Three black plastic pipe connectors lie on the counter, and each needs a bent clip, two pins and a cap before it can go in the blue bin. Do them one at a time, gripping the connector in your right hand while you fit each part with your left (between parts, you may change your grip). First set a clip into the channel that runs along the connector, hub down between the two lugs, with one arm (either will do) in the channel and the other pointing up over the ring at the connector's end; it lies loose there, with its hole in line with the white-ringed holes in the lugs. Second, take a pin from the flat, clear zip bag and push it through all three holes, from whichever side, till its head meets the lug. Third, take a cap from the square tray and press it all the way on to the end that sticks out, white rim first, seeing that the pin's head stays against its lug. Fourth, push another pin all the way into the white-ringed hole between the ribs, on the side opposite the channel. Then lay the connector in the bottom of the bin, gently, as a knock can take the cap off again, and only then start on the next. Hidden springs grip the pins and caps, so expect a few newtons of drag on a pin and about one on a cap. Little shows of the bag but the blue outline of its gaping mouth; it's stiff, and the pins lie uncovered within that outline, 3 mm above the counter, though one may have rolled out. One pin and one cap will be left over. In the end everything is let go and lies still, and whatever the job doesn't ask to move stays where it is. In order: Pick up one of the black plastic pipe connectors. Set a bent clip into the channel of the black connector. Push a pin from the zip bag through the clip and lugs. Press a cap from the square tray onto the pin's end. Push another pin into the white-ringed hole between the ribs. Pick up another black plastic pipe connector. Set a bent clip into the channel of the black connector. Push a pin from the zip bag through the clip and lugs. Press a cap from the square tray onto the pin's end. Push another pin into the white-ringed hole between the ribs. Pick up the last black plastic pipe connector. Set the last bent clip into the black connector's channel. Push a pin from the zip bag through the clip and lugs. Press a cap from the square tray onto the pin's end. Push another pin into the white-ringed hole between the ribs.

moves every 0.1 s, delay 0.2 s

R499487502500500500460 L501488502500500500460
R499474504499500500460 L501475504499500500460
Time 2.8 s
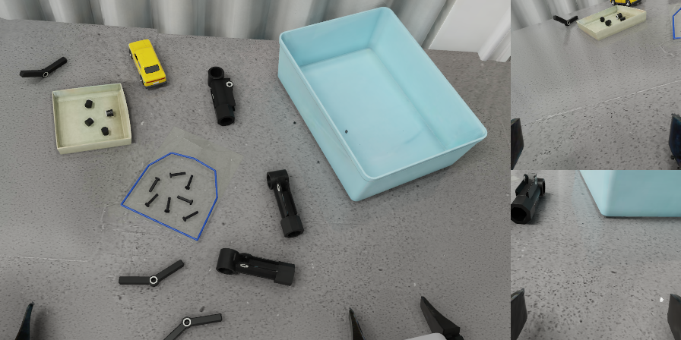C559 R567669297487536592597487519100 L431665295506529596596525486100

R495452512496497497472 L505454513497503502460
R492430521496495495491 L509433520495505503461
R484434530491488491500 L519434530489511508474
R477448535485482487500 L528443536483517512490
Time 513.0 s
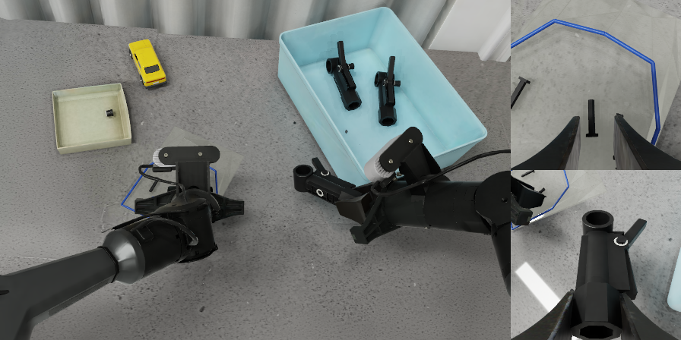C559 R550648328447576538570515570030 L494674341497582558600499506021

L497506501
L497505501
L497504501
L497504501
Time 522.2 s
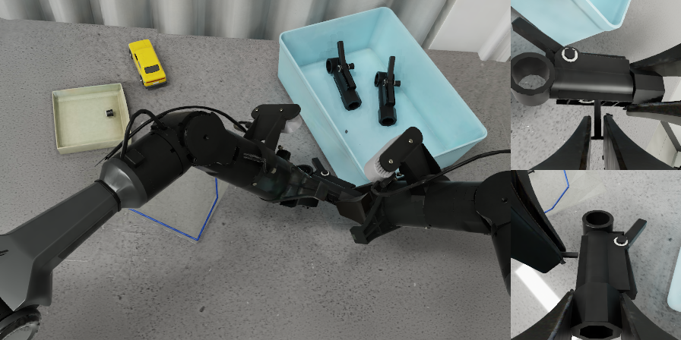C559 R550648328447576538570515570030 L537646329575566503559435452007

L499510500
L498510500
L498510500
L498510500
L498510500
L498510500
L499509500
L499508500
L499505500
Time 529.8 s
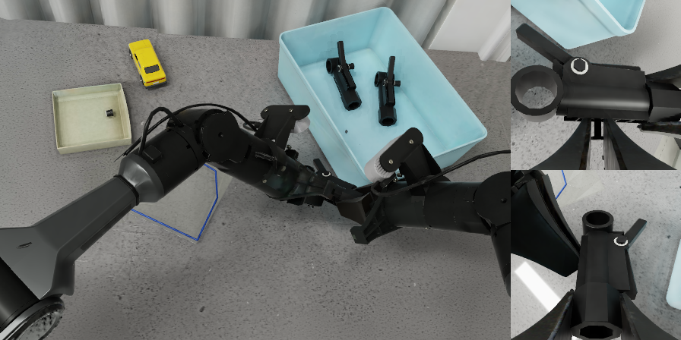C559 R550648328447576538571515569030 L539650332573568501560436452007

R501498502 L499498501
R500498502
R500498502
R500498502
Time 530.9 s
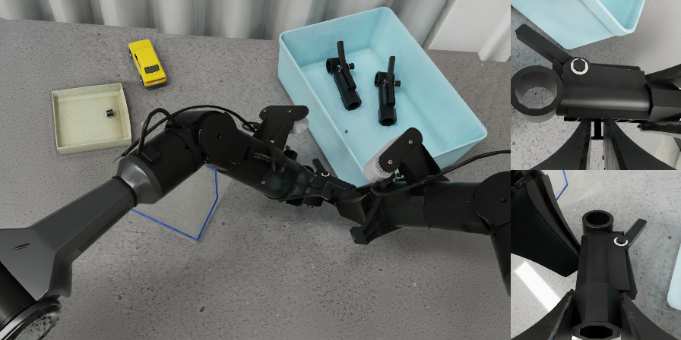C559 R550648328447576537570515569030 L539650331573568502560436452007

L497500497500500499514
L495501494500500499512
L494501491500499500508
R502501500 L493499490
R502502499 L495496491
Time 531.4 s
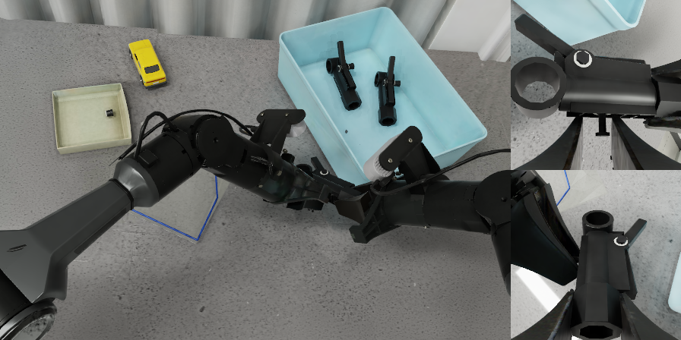C559 R549647328446575538570515570030 L538651330573568502560436452018

R502502499 L496497491
R502502500 L499498494
R502502500 L501498495
R502502499 L502498496
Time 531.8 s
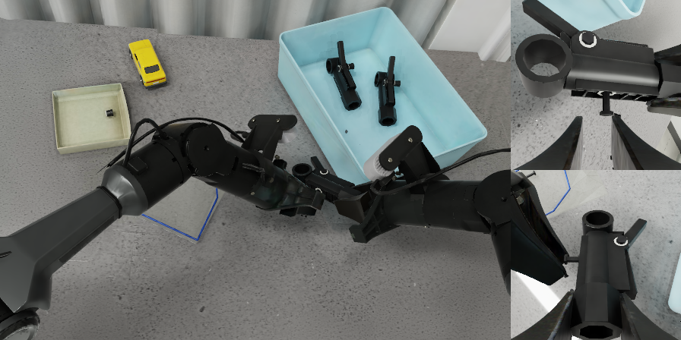C559 R549647329446575538570515570030 L536651328573568503561436453018

R502502500 L502497497
R502502500 L502497497
R502502499 L502497497
R502502499 L502498497
R502502500 L502497497
R502502500 L502497497
R502502500 L502497497
R502502500 L502498497
R502502499 L502498497
R502502500 L502497497
R502502500 L502498497
R502502500 L502498497
R502502499 L502498498
R502502500 L502498498
R502502500 L502498498
R502502500 L502498498
R502502500 L502498498
R502502500 L501498498
R502502500 L501498499
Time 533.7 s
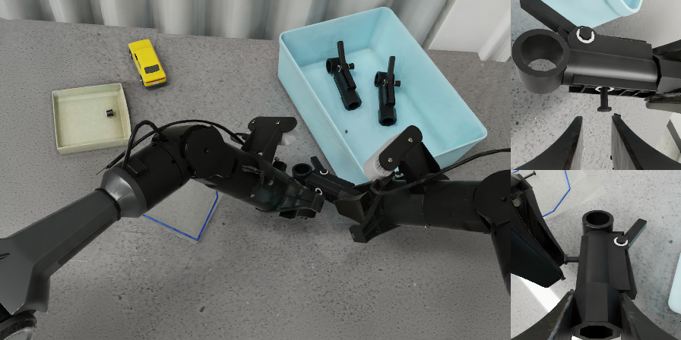C559 R549647329446575538570515570030 L536651328573568503561436453018

R501502499 L500498500
R501501499 L500498500
L500498500
hold
L500498500500500499483
L500498500500500499483
L500499500500500500495
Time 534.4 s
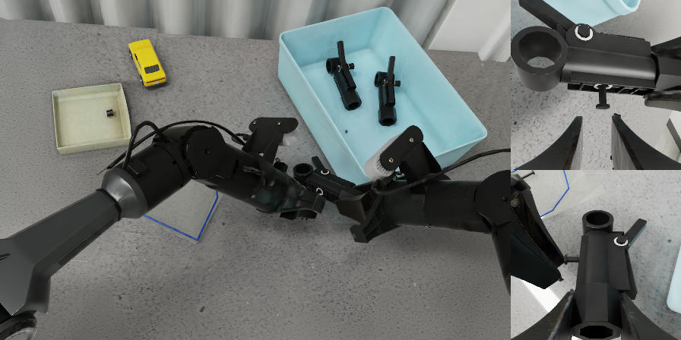C559 R550647329446576538570515570030 L536651327574568503561436453012

hold
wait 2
L500500501
L501500502
L501500503
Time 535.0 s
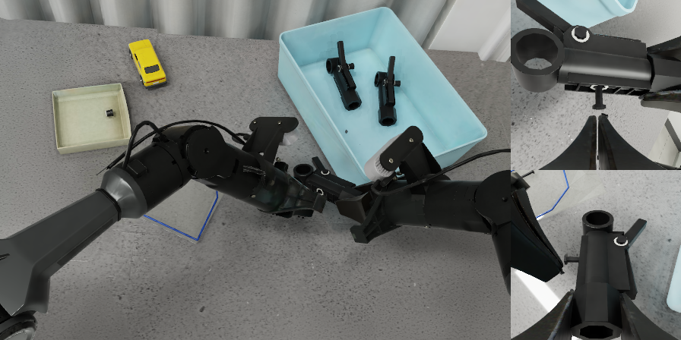C559 R550648328447576538570515570030 L536651327574567503560436453000

L502501503501500501500
L501504502
L501507502
L501508501
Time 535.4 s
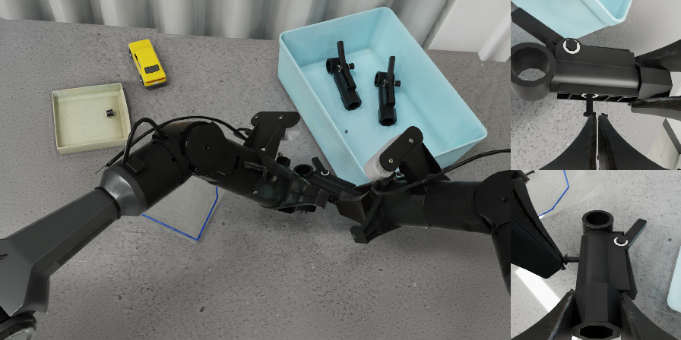C559 R550648328447576538570515570030 L537648328575566504559436451000

L501508501
L500509501
L500509501
L500509500
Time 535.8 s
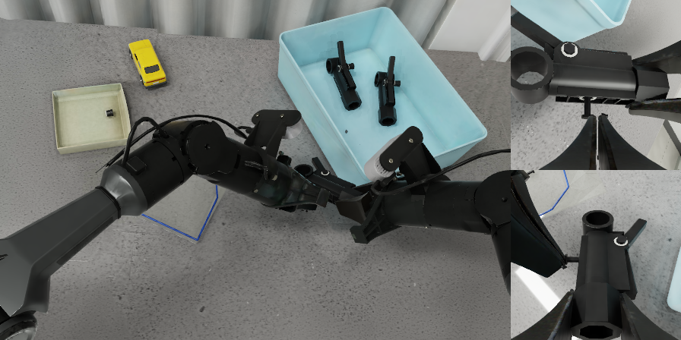C559 R550648328447576538570515570030 L537648328575566505559436451000

L500509501
L500509501
L500509500
L500509500
L500509500
L500509500
L500510500
L500509500
L500508500
L500507500
L500507500
L500506500
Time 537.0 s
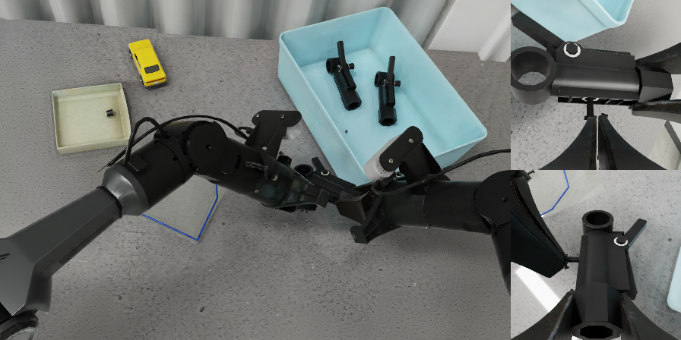C559 R550648328447576538570515570030 L537648329575566505560436451000

L500505500
L500503500
hold
hold
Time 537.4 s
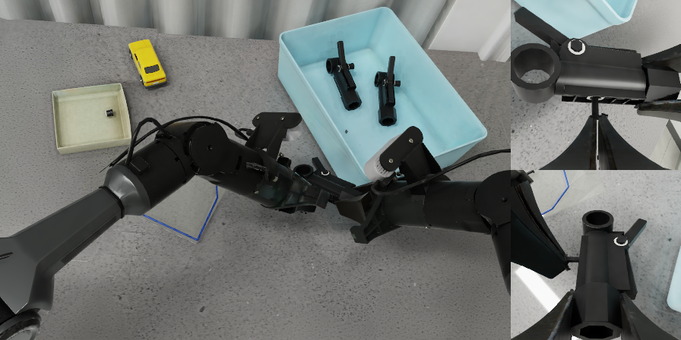C559 R550648328447576538570515570030 L537650329574567504560436452000

L500502500
L500502499
L500502499
L500503499499500500500
L499503500
L499502500
L499502499
L499502499
L499502500
L499502500
L499502499
L500502500
L499502500
L499502500
L499502500
L499502500
L499502500
L499502500
L499502500
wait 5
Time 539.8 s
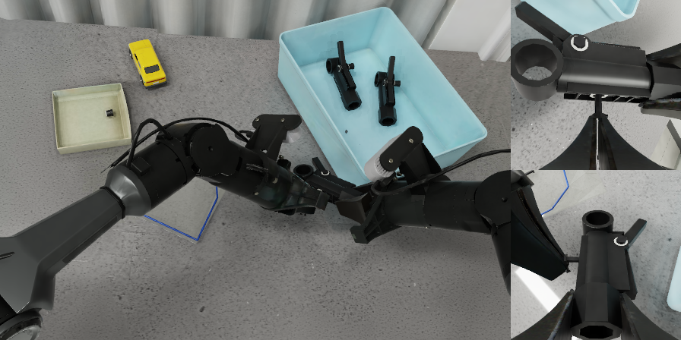C559 R550648328447576538570515570030 L537651328574567503560436452000

hold
L501500502
L502500503
L504500505
L506498507
L507498508
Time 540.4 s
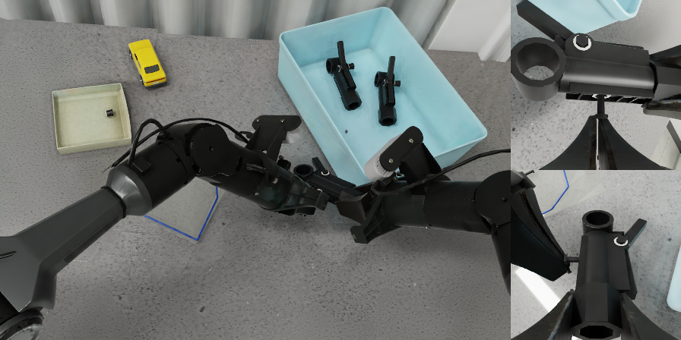C559 R550648328447576538570515570030 L537651328574568503560436453000

L507498509
R498500499 L507497509
R497500499 L507497509
R497500498 L507497510
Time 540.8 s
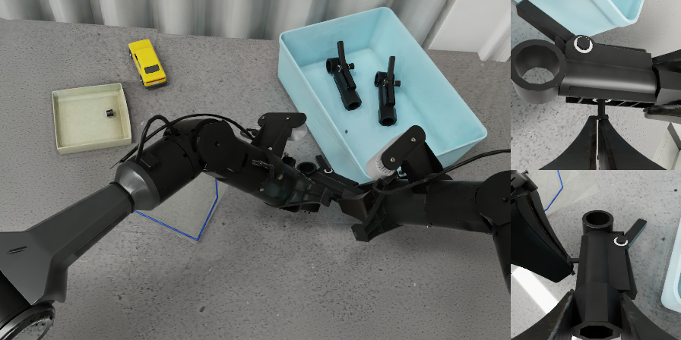C559 R551648329448576539572514568030 L539652330574567502560436452000

R496500497 L507498511
R495500496 L508498512
R494500496498498502490 L508498513502498499500
R492500495498497502490 L508498514503498498500
